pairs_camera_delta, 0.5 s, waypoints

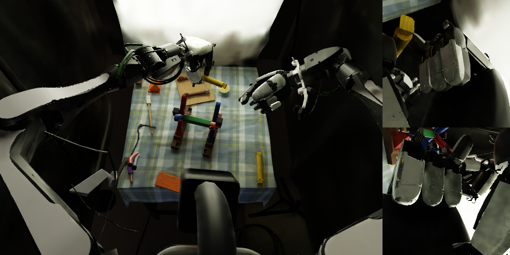R 157 -76 653, -90 -6 -44, 44 -21 -87, 29, tips 44 100 68, 46 44 73, 24 75 6, 38 73 -9, 50 73 -26. L 44 -158 786, 67 59 45, 46 -80 37, 16, tips 39 -93 70, 39 -50 72, 23 -73 11, 38 -73 -4, 48 -73 -18. Camera 755, 1 -50 -86

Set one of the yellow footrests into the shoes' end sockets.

R: position x=+0 y=+0 z=+0 rotation rx=+0.0 ry=-0.1 rz=+0.0 grip=+6 thumb thumb_x=+0 thumb_y=+0 thumb_z=+0 index index_x=+0 index_y=+1 index_z=+0 | L: position x=-18 y=+22 z=+61 rotation rx=-25.2 ry=-14.0 rz=-8.0 grip=-16 thumb thumb_x=+0 thumb_y=+0 thumb_z=+0 index index_x=+0 index_y=+1 index_z=+0 middle middle_x=+0 middle_y=+0 middle_z=+0
